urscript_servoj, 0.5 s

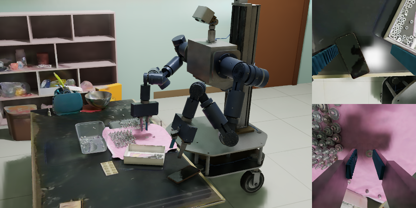R joints 156 -120 21 44 50 -90 -30, 414 -5 48, 7 8 -99, -99 -13 -8, 27. L joints -107 -77 115 -135 -17 127 -36, 395 419 112, 30 -4 -95, -2 -100 3, 91. Camera 958 1674 848, -33 -88 -34, -94 35 0
servoj([2.7265, -2.0917, 0.3632, 0.7636, 0.8676, -1.5732, -0.5231]) # right
rq_move(181) # right
servoj([-1.8688, -1.3418, 2.0084, -2.3567, -0.2967, 2.2204, -0.6288]) # left
rq_move(2) # left

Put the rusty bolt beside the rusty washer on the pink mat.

servoj([2.6853, -1.8695, 0.8169, 0.7976, 0.5478, -1.7724, -0.2242]) # right
rq_move(183) # right
